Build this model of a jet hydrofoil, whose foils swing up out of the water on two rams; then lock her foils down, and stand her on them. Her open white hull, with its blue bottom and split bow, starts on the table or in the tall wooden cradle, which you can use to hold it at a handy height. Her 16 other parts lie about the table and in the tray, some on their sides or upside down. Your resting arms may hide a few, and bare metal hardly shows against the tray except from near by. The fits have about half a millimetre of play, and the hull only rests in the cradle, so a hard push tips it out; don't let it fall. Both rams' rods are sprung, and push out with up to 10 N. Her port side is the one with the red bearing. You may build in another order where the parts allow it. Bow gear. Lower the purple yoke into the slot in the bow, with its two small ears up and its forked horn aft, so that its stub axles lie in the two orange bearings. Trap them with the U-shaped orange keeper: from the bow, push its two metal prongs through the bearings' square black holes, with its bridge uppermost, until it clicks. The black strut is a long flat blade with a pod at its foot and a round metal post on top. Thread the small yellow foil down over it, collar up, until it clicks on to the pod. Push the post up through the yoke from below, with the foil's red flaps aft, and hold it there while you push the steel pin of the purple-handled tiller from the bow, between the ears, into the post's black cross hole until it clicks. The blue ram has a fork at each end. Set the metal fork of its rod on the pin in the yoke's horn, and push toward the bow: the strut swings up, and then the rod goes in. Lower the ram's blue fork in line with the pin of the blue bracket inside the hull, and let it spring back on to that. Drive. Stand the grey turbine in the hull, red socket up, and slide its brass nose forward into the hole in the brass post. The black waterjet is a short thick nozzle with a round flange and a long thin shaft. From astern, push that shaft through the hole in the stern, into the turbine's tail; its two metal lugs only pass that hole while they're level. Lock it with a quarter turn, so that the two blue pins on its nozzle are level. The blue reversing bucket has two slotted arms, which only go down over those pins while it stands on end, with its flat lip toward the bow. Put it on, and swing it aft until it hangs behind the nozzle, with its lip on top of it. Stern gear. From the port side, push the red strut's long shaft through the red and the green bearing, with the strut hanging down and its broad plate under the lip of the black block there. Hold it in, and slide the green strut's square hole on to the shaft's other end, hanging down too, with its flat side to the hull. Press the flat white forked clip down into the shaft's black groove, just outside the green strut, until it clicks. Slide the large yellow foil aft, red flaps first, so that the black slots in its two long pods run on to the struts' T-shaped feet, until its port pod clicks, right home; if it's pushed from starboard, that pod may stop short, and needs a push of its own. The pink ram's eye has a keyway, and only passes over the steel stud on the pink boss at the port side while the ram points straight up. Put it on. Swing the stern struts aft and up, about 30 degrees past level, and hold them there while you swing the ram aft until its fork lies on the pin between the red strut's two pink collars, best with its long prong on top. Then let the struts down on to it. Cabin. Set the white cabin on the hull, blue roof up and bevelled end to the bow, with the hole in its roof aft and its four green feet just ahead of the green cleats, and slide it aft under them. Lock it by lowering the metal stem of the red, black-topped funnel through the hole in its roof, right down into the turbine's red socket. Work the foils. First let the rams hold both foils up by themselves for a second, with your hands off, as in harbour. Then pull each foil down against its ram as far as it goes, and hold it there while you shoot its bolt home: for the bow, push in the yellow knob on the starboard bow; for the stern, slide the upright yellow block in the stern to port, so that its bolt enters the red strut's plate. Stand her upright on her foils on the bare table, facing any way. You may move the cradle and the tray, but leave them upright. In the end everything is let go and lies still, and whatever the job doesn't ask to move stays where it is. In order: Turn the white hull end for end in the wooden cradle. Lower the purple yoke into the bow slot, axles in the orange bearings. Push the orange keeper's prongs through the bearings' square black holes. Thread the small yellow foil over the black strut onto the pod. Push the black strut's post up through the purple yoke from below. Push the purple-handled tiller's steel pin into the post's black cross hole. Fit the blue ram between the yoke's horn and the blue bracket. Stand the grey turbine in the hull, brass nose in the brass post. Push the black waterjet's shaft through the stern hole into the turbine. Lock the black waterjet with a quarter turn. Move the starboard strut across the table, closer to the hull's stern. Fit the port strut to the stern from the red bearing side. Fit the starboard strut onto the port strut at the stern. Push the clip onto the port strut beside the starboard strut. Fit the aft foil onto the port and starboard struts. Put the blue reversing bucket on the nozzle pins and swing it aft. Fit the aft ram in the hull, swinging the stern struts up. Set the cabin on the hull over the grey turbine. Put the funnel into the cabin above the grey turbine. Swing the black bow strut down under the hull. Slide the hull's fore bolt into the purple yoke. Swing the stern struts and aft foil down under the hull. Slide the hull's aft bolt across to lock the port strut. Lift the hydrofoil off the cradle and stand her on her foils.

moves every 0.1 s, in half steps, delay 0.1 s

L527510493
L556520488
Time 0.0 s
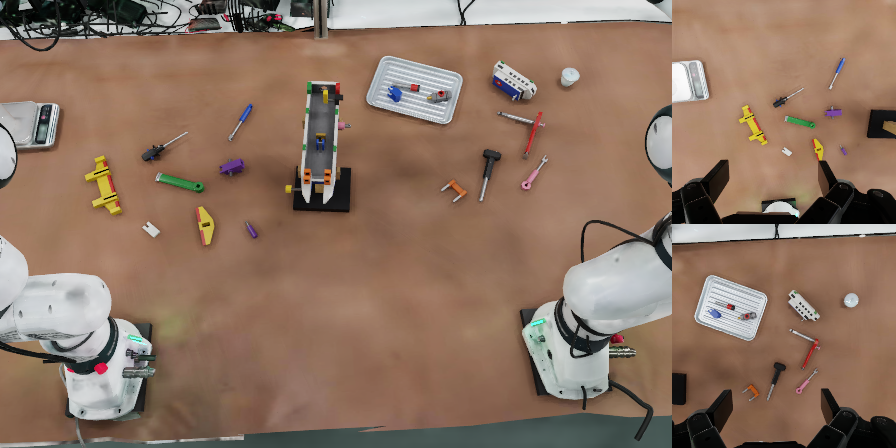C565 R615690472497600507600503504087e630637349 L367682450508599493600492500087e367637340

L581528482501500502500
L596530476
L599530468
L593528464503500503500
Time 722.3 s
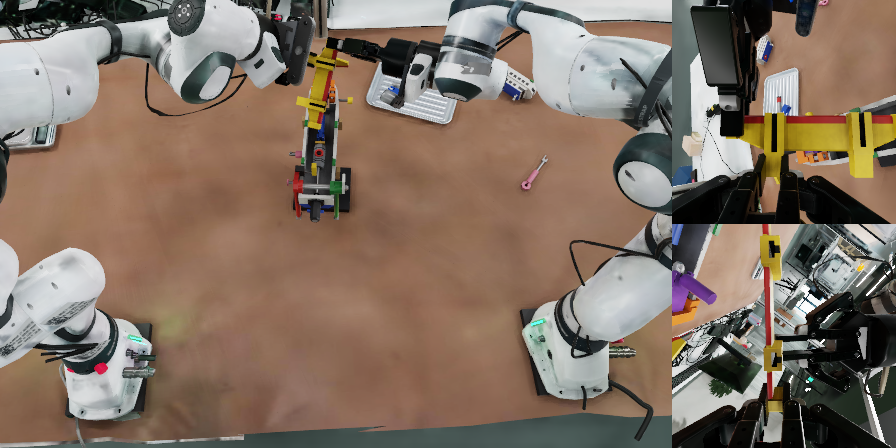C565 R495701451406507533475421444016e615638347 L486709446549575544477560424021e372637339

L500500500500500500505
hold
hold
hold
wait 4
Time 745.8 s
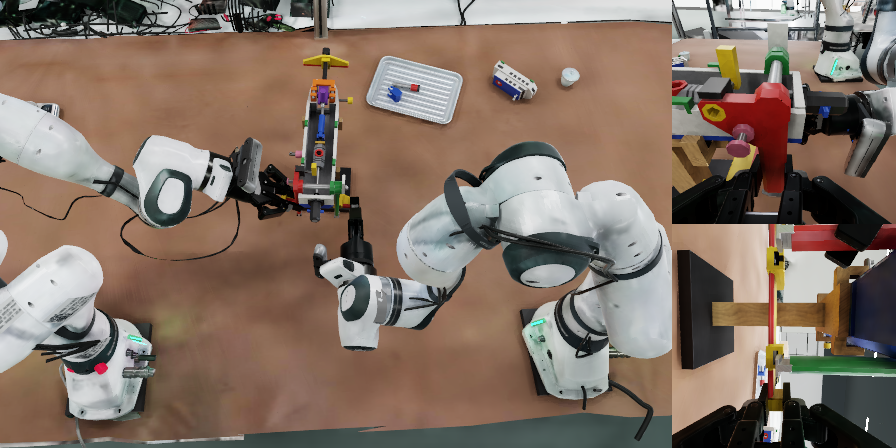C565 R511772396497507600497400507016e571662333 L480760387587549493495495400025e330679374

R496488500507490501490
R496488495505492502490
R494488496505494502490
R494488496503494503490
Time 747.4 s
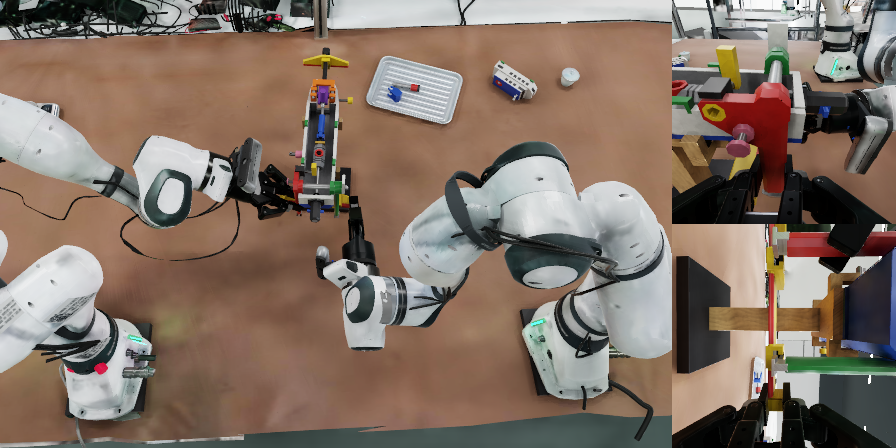C565 R510771396493505600497400505016e571662332 L480760387587549493495495400025e330679374

R502496499
R502496499
R500496500
hold
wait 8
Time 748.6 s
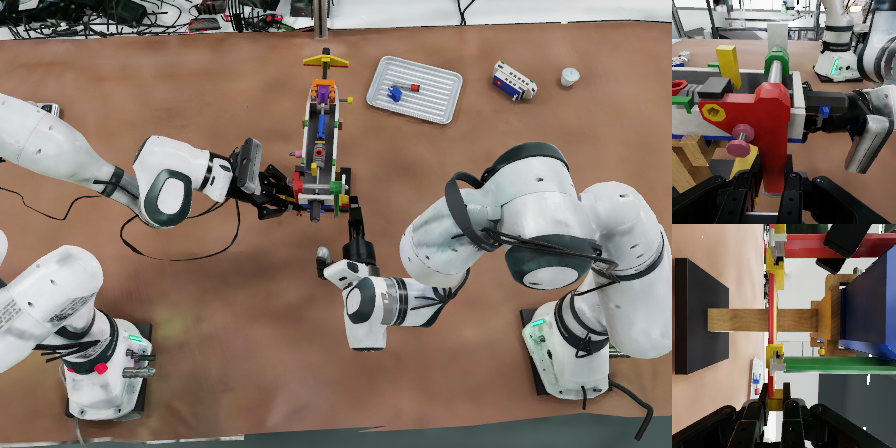C565 R510770396492504600498400504016e571662332 L480760387587549493495495400025e329679374

hold
hold
R501500497
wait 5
R501500497
R500500496
R500500494
R501500493
R501500493
R503502490
R503502490
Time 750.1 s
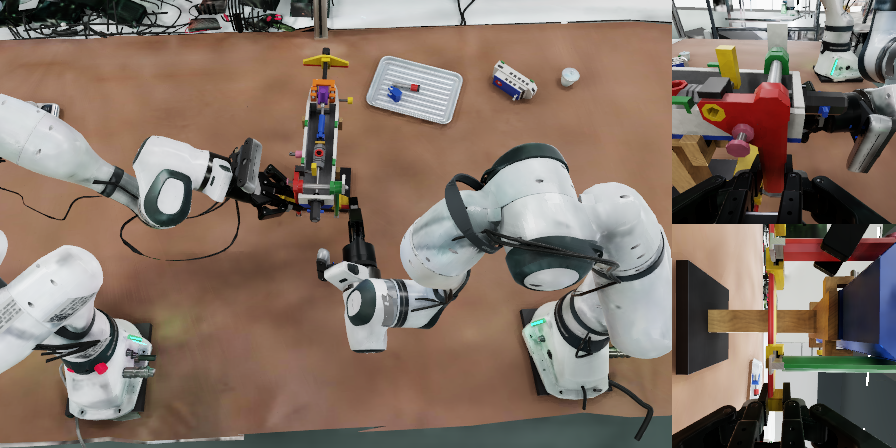C565 R510770395491503600498400503016e571662332 L480760387587549493495495400024e329679374

R503502490
R504502490
R505502491
R504502490
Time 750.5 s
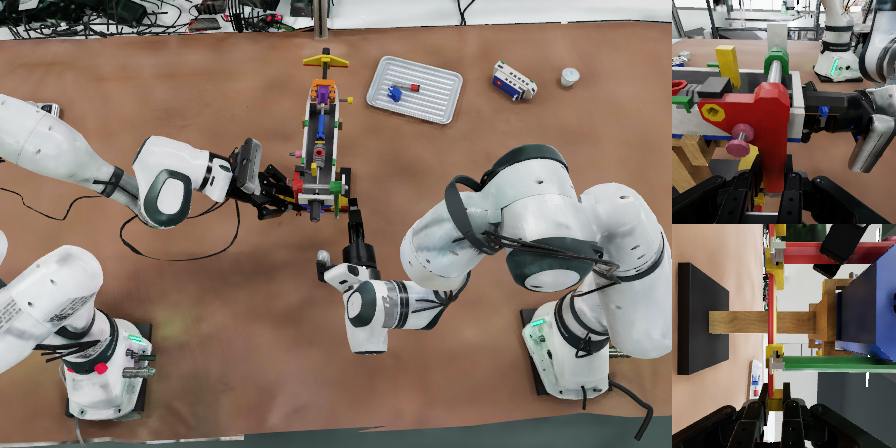C565 R510770394490503599497400503016e571662331 L480760387587549493495495400024e329679374

R504502488
R505502487
R505502485
R504502483
R504502483
R504502483
R505502485
R505502485
R504502490
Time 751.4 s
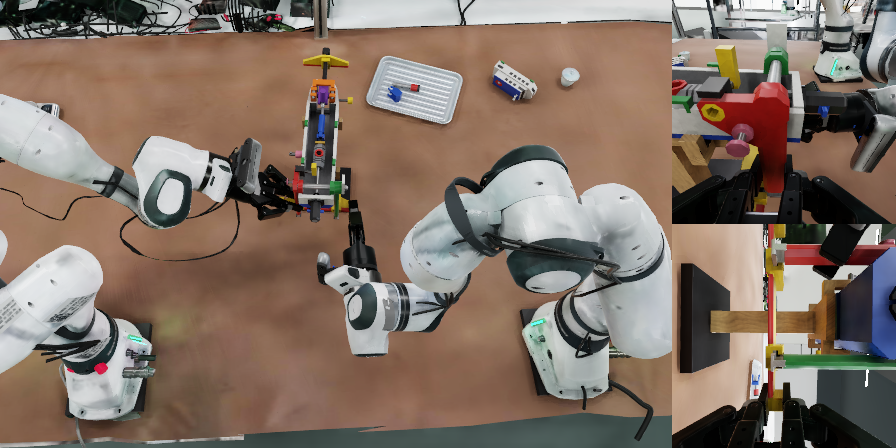C565 R510770393491503600497400503016e571662331 L480760387587549493495495400024e329679374

R501502493
R502502495
hold
hold
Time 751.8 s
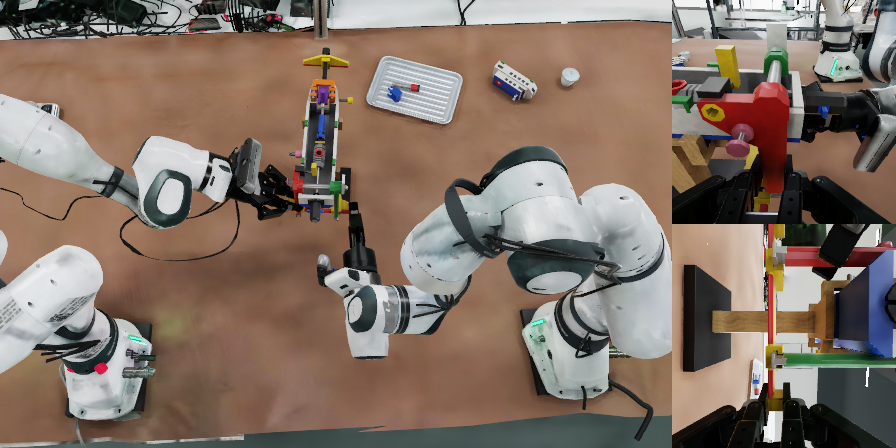C565 R510770391491503600497400503016e571662330 L480760387587549493495495400024e329679374

hold
hold
hold
hold
hold
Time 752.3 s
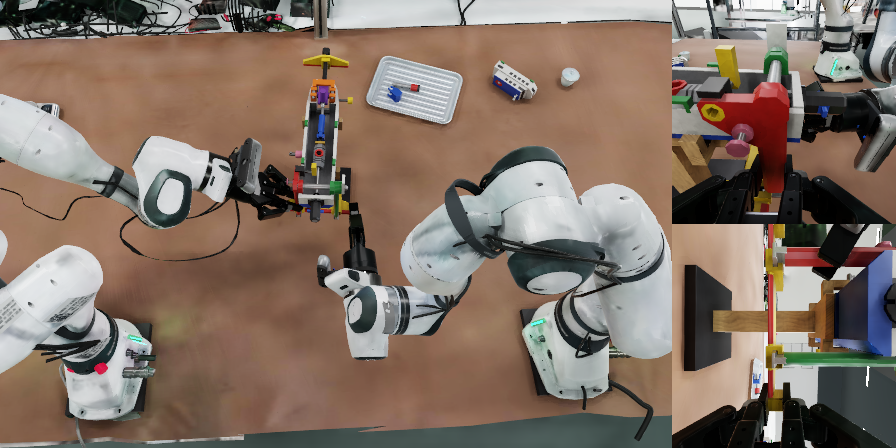C565 R510770391491504600498400503016e571662330 L480760387587549493495495400024e329679374

hold
hold
hold
R500500504
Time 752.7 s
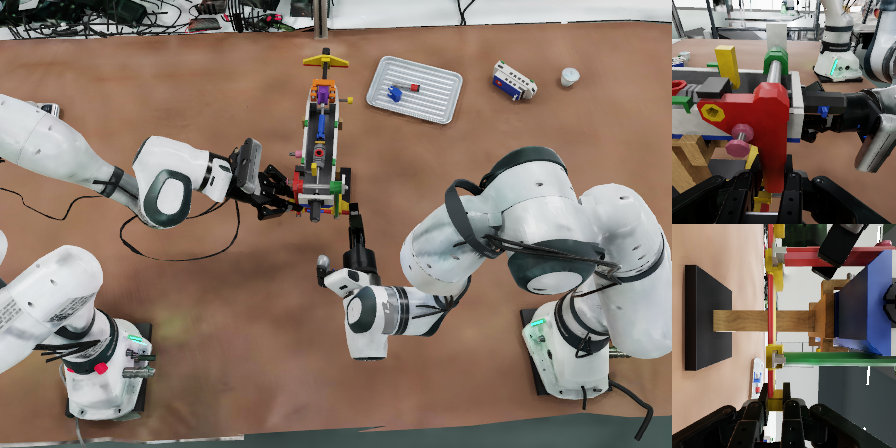C565 R510770391492504600498400504016e571662330 L480760387587549493495495400024e329679374

R501500502
R500500500
R501500497
R500500496
R500500494
R499500492
R501500491
R500500489
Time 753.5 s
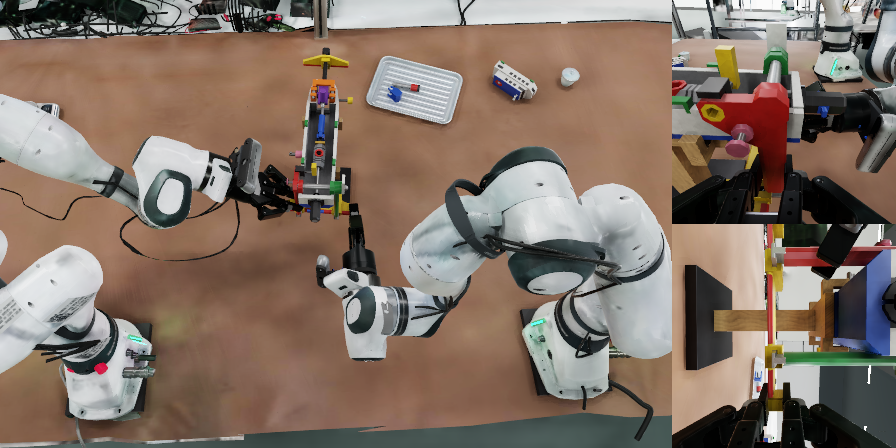C565 R510770391492504600498400504016e571662330 L480760387587549493495495400024e329679374

R499500487
R499502487
R498502486
R498502486
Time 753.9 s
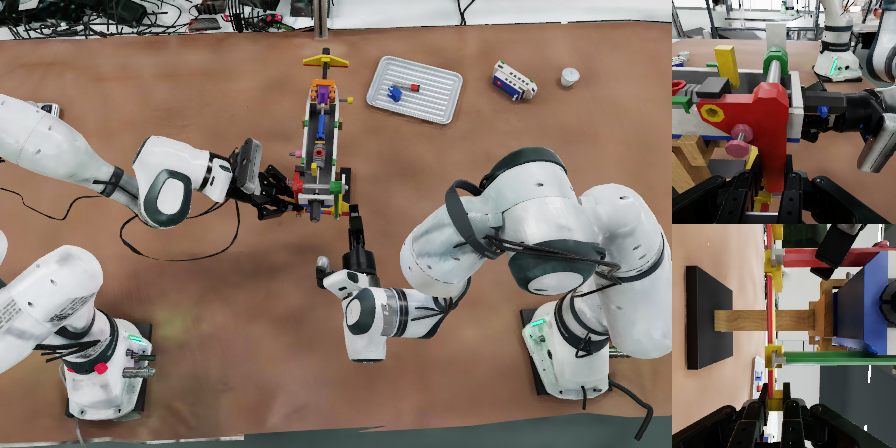C565 R510770390493504600499400504016e571662330 L480760387587549493495495400024e329679374

R499502487
R498502490
R499502492
R499502492
R499502492
R499502492
R499502492
R499502492
R499502492
